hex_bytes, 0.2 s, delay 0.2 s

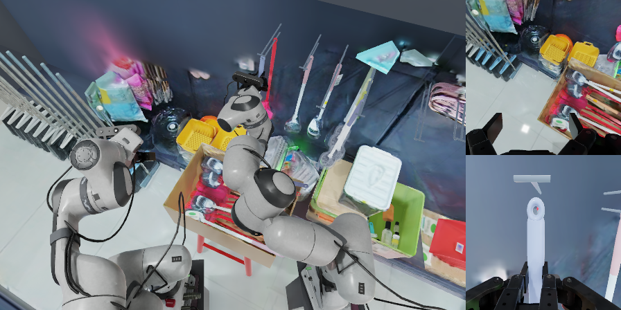R 102 897 947, 45 11 89, 89 -1 -45, 20. L -349 843 488, -1 88 48, 100 -3 8, 88. Camera 1988, -2 86 51, 100 2 0

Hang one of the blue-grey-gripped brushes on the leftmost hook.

8047F9810800800800FF880080080080080080000D
